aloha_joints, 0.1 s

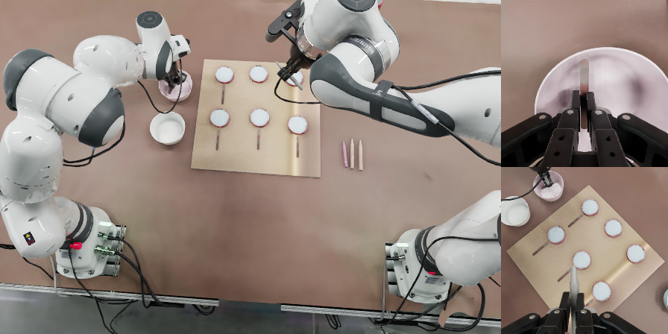R joints 48 -7 1 -117 1 127 -2, 387 -68 381, 18 22 -96, 78 -63 0, 10. L joints -57 33 34 -122 -29 147 11, 535 324 31, 2 2 -100, -25 -97 -3, 7. Camera -150 0 1206, 31 2 -95, 7 -100 1
[-0.994, 0.574, 0.587, -2.125, -0.502, 2.571, 0.200, 0.08, 0.832, -0.115, 0.022, -2.035, 0.023, 2.218, -0.041, 0.11]

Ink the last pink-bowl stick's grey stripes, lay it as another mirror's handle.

[-1.078, 0.445, 0.684, -2.159, -0.399, 2.466, 0.125, 0.00, 0.832, -0.115, 0.022, -2.035, 0.023, 2.218, -0.041, 0.00]
